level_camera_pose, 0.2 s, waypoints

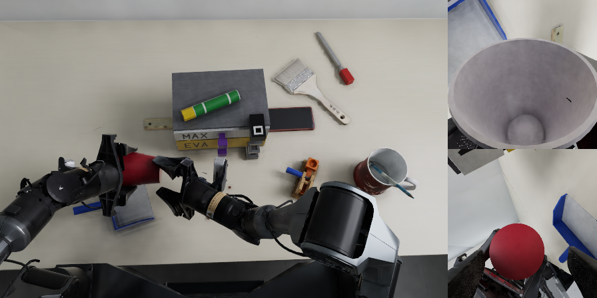R -121 732 218, -84 23 48, -3 88 -47, 89. L -190 725 234, 35 81 47, 5 -51 86, 79. Camera 848, 2 93 36, 100 -2 0
R470683304416523548497588453089 L453681309535581547505449586079

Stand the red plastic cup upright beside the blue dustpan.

R477678299416521549495588453090 L450677311530574560509435575076
